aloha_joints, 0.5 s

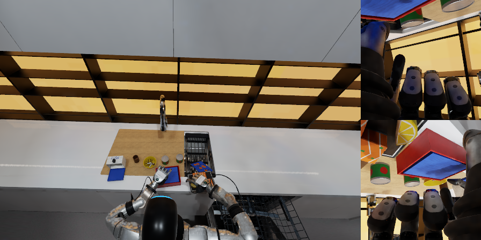R joints 0 -93 14 -18 -1 -33 -3, 242 -124 119, -1 54 -84, -74 -57 -36, 57, tips -11 -60 143, -11 -133 145, 3 -82 91, 19 -84 92, 32 -91 84. L joints -29 48 -50 -33 61 29 -11, 324 13 99, 48 -43 -76, 66 -39 64, 35, tips -4 78 139, -3 127 141, 6 89 85, 19 95 85, 32 100 78. Camera -66 -42 963, 71 -1 -71, 1 -100 3
[-0.498, 0.839, -0.881, -0.573, 1.061, 0.508, -0.194, 0.43, -0.004, 0.078, 0.139, -0.003, 0.127, 0.141, 0.006, 0.089, 0.085, 0.019, 0.095, 0.085, 0.032, 0.100, 0.078, -0.006, -1.623, 0.239, -0.306, -0.009, -0.571, -0.050, 0.71, -0.011, -0.060, 0.143, -0.011, -0.133, 0.145, 0.003, -0.082, 0.091, 0.019, -0.084, 0.092, 0.032, -0.091, 0.084]

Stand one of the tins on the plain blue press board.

[-0.863, 0.831, -0.834, -0.170, 0.763, 0.243, -0.422, 0.77, -0.008, 0.069, 0.141, -0.006, 0.137, 0.142, 0.006, 0.089, 0.085, 0.019, 0.095, 0.084, 0.032, 0.100, 0.078, -0.006, -1.623, 0.239, -0.306, -0.009, -0.571, -0.050, 0.74, -0.011, -0.061, 0.143, -0.010, -0.132, 0.145, 0.003, -0.082, 0.091, 0.019, -0.084, 0.092, 0.032, -0.091, 0.085]
